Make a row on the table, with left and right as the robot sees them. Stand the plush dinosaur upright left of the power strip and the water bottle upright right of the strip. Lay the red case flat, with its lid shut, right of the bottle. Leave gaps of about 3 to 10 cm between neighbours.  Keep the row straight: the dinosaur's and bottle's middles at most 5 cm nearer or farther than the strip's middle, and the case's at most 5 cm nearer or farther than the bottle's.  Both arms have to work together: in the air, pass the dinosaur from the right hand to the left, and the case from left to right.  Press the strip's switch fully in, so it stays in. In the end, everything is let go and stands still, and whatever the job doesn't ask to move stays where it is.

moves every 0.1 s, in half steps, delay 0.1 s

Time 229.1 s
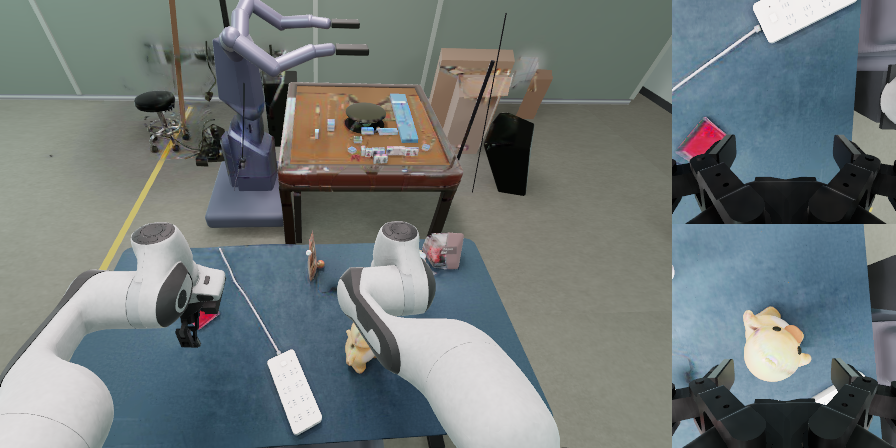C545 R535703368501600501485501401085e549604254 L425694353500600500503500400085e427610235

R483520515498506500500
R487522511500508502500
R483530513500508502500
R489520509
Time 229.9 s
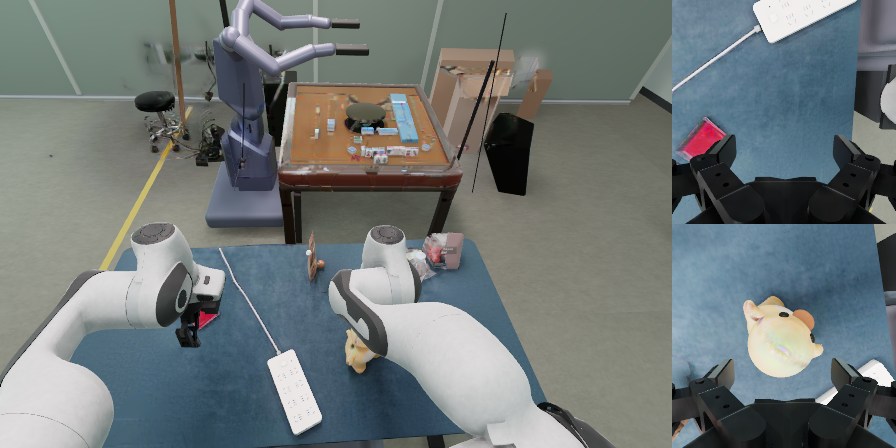C545 R531711372500600500478500402085e548602263 L425694353500600500503500400085e427610235

R498514502
R498514500
R500516502500502500500
R500512502
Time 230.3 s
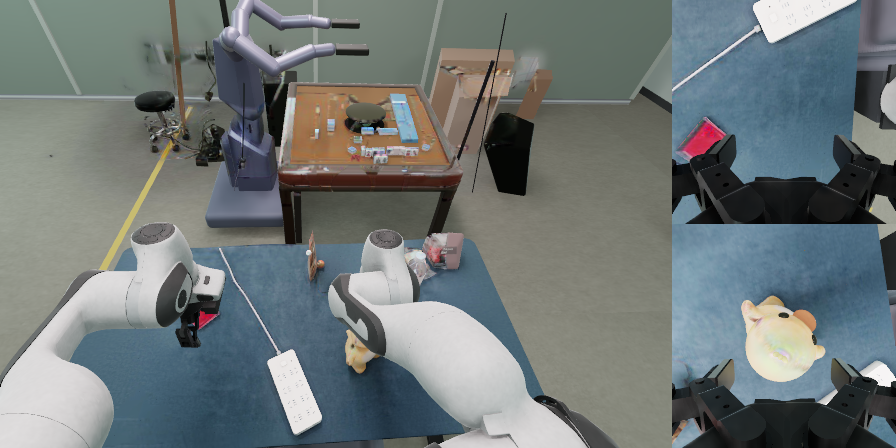C545 R531714372500600500477500403085e547602264 L425694353500600500503500400085e427610235

R498504502
hold
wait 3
R500524498
R502550500
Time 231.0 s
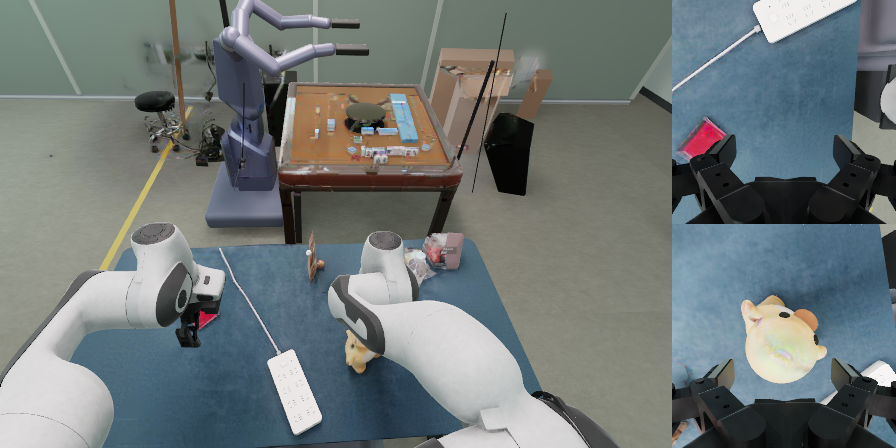C545 R531716372500600500476500403085e547602266 L425694353500600500503500400085e427610235

R502568502
R502566504
R500546502
R500538502
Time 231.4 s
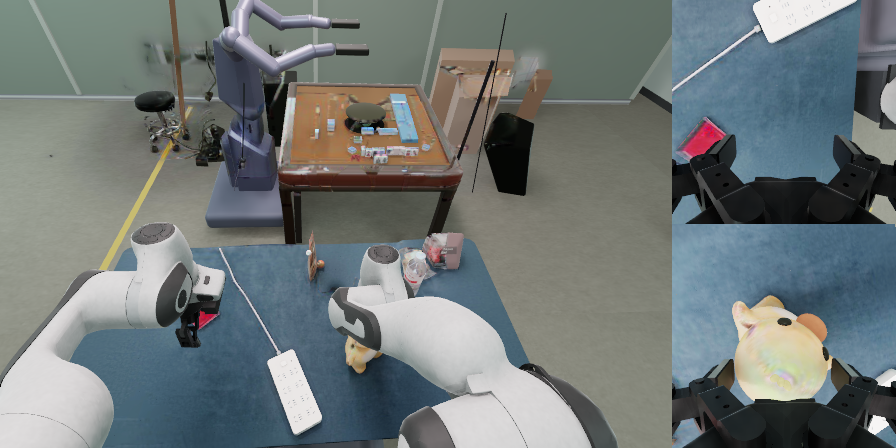C545 R531728372500600500476500403085e547602273 L425694353500600500503500400085e427610235

R500520502
R502512500
R502504500500502500460
R502502500500502500460
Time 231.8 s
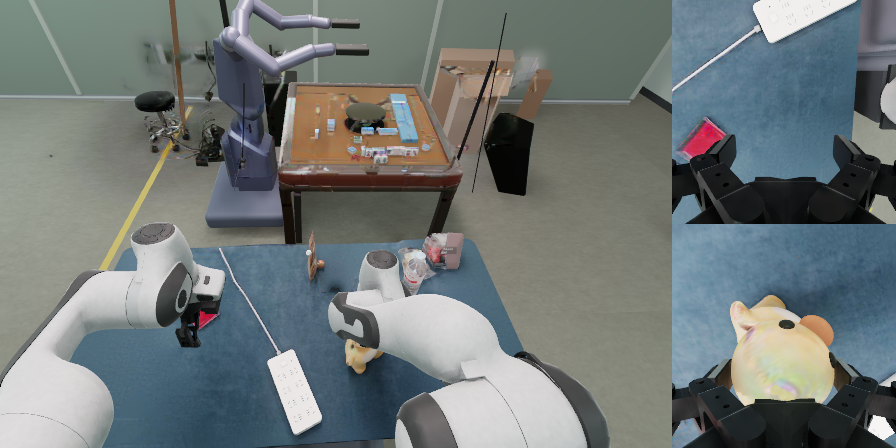C545 R531731372500600500476500403084e547602276 L425694353500600500503500400085e427610235

R500502500500500500460
R500504498500500500460
R500474498500500500460
R498444498500500500460
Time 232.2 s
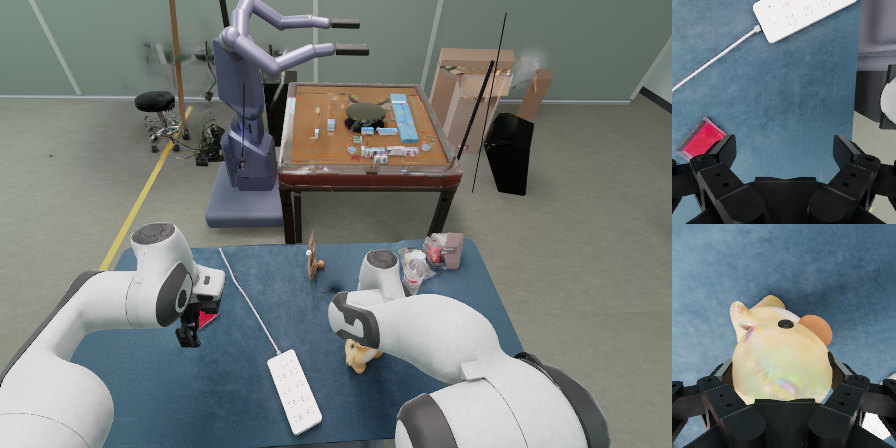C545 R531730372500600500475500403077e547602275 L425694353500600500503500400085e427610235

R498426500
R474438494 L512512501501498484500
R453460489 L522526503504496470500
R458480491 L514524503504498476500
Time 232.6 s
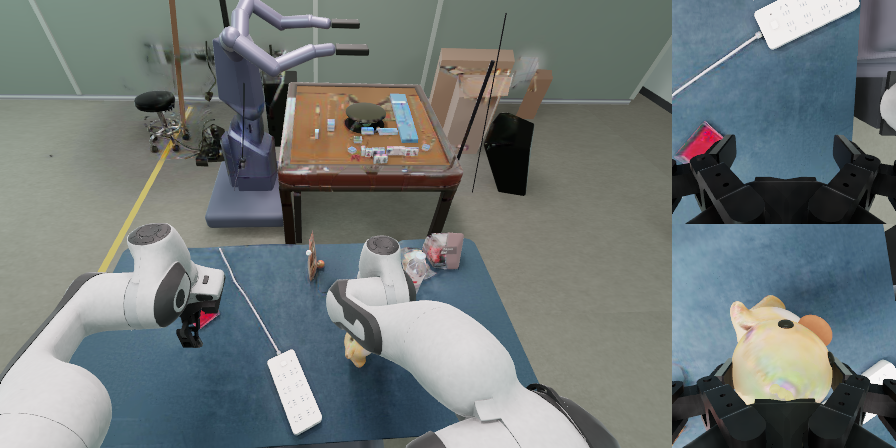C545 R528718372500600500475500403077e547602267 L426695353507600501504500400085e426610235

R462490492 L516524503503498478500
R462500494 L528522504504496470500
R441500490 L528534504504496462500
R436498492 L524538504504496462500
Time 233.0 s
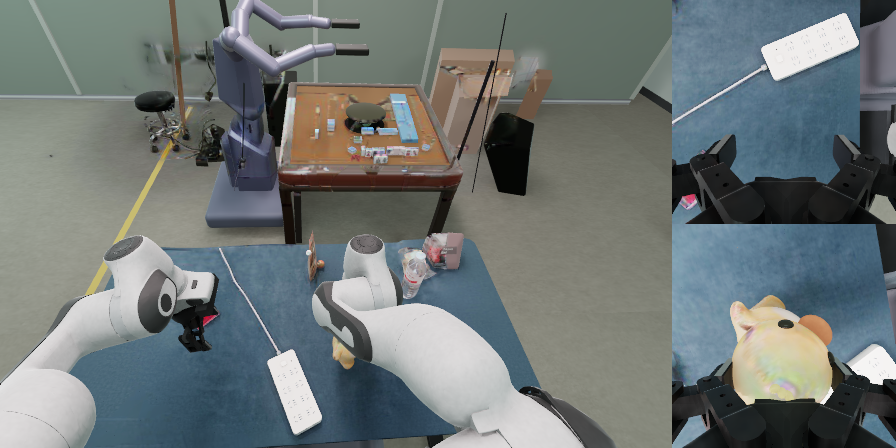C545 R518716370500600500476500403077e546602265 L430700354528596504507502400085e422610235

R444500492 L530530506506496462500
R446502492 L528530506506496464500
R445500490 L528534504504496464500
R443500490 L528532506504496462500
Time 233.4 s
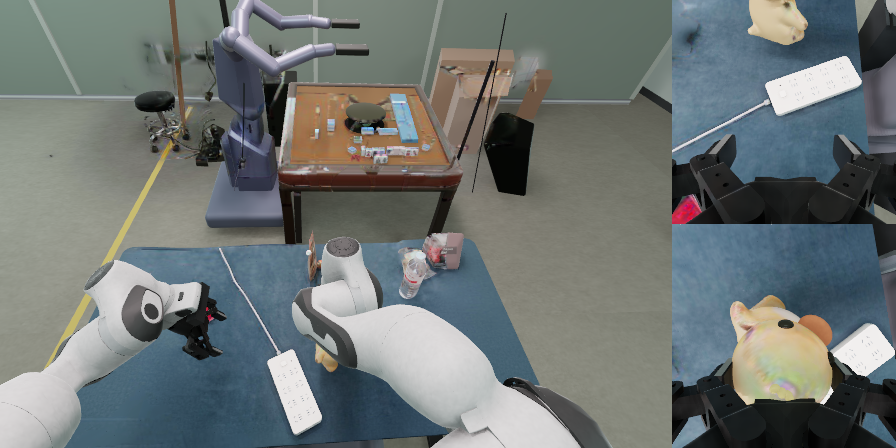C545 R507716368500600500476500403077e545602267 L436706354552585509511503401085e416609238

R443500490 L528530508506496462500
R442500492 L526530508506496464500
R442500492 L528532506506496464500
R444500492 L526532508504496464500
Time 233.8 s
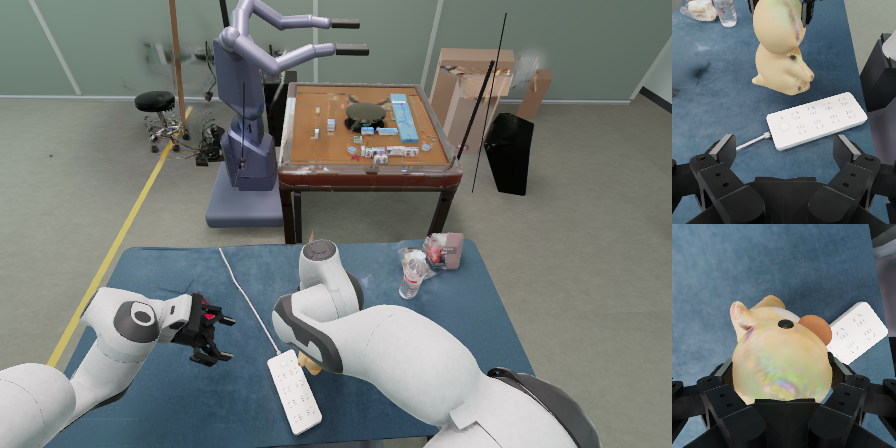C545 R495716365500600500476500403077e543602269 L442712355572568514515503401085e410607246

R444500492 L526532506504496462500
R442500492 L526530506506496462500
R446500492 L522528507506496466500
R456500495 L518524507504496472500e525486602
